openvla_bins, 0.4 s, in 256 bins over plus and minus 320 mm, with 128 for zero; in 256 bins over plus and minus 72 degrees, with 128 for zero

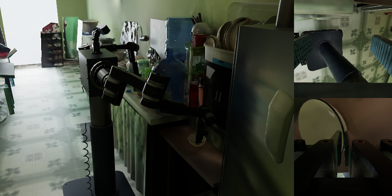R 318 277 1706, 6 63 77, -13 77 -62, 4. L -72 -57 2010, 17 98 -12, 33 -17 -93, 83. Camera 908, 0 -94 -34

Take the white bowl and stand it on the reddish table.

128 131 129 128 128 128 0 128 128 128 128 128 128 255
